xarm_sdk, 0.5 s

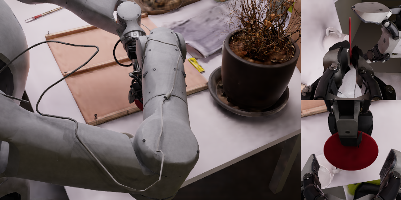R 424 24 153, 9 40 -91, 98 -21 0, 111. L 431 55 163, -19 -91 -36, -8 -35 93, 3. Camera 79 -659 842, 33 66 -67, 89 -45 0
right.set_servo_cartesian([424.4, 24.0, 152.8, 179.9, -24.4, 78.2])
right.set_gripper_position(786)
left.set_servo_cartesian([430.5, 55.5, 162.8, 111.3, -0.5, -11.7])
left.set_gripper_position(19)

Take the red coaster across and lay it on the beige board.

right.set_servo_cartesian([411.6, 9.6, 169.9, 179.7, -25.2, 75.7])
right.set_gripper_position(850)
left.set_servo_cartesian([437.8, 107.1, 174.2, 112.5, -0.1, -10.5])
left.set_gripper_position(0)
